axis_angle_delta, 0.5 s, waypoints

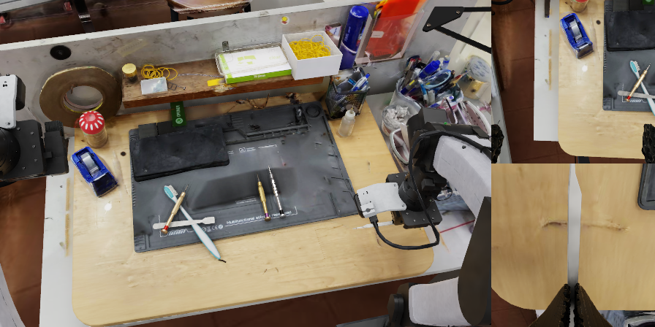R 192 -299 56, -1 0 -100, 100 -6 -1, 6. L 273 285 313, 47 0 -89, 0 -100 0, 94. Camera -105 56 813, 53 -11 -84, -19 -98 0

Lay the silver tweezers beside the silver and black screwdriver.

right position: 0.5 0.7 0.0; rotation: 0.01 -0.01 -1.00 3.8; gripper: 0.0
left position: 0.0 0.0 0.0
